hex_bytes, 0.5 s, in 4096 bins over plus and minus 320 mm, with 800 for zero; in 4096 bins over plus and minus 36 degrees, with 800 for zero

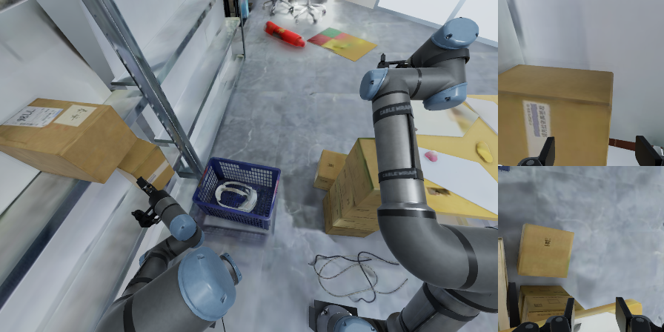R 475 525 628, 5 90 43, 15 -43 89, 42. L -483 667 368, -73 19 66, -17 -98 10, 75. Camera 1328, -7 84 54, 100 8 0

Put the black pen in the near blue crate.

65E75470E921866EDA865800800800800800800259
